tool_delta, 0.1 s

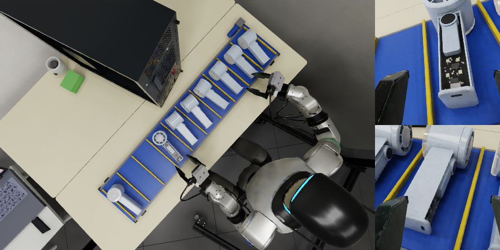R 251 777 213, -88 31 35, 37 2 93, 56. L -17 785 -101, -73 30 62, 69 31 66, 58. Camera 867, 0 100 6, 100 0 0

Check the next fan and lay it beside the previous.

R500500500500500500501 L503501502493514468501
